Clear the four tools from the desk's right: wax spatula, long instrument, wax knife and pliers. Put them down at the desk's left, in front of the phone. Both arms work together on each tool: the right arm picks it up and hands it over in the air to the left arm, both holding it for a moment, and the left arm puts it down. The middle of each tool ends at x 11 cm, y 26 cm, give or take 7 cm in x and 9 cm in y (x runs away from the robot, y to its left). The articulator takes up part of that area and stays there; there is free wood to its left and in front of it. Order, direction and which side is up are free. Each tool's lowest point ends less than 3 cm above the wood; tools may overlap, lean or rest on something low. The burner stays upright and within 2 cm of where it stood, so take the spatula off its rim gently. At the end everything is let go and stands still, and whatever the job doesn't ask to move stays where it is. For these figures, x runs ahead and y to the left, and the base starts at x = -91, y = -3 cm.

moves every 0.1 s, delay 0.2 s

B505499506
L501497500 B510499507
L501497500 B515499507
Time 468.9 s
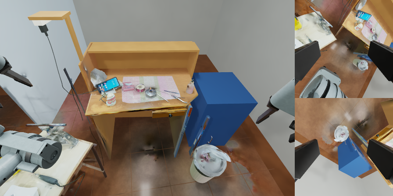C544 R606599311501598520425488565088e667576267 L409571326503586550575465557088e417589295 E500544

B518498508
B519498508
B519497508
B519497508
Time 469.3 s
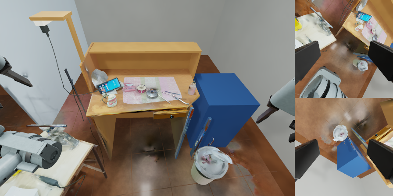C544 R601597314501598520424488563088e663574269 L403569325502586550573465558088e412587294 E500544

B519497508
B519497508
B519497508
B519498508
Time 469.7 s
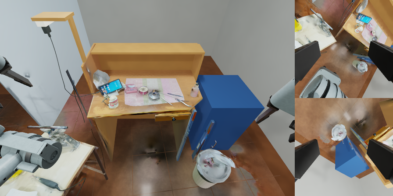C544 R603598314501598520424488563088e665575270 L405570324502586550573465558088e414588293 E500544

B519498508
B518498508
B518497508
B518497509
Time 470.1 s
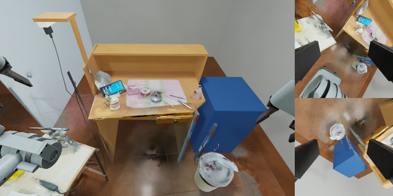C544 R602598314501598520424488563088e663575270 L404570325502586550573465558088e413588294 E500544

B519497508
B519497508
B519497508
B519497508
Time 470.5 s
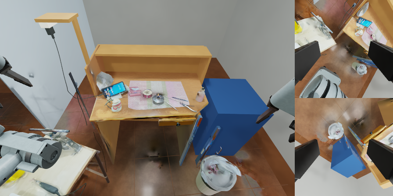C544 R601595314501598520424488564088e663572270 L403567326502586550574465558088e413585295 E500544

B519498508
B519498508
B519498508
B519498509
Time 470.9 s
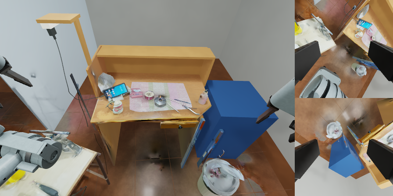C545 R598598313500598520423488562088e660575269 L400570321501586550573465559088e410588290 E500544

B518497509
B518497508
B518497508
B519498508
